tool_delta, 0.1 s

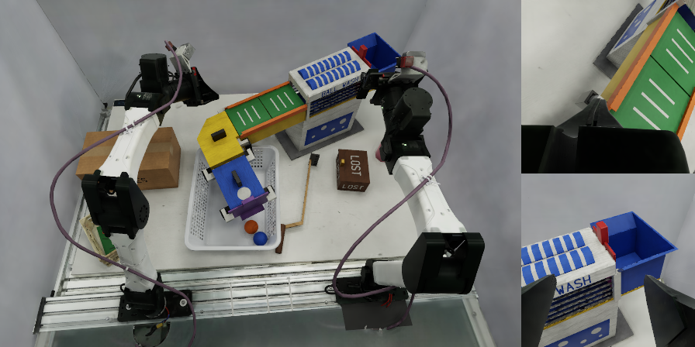R 302 552 620, -2 -14 99, 100 0 2, 82. L -143 654 655, 66 36 65, 73 -50 -47, 0. Camera 932, -1 86 51, 100 1 0

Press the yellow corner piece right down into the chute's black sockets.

R500500500500500500501 L492499513501501501501
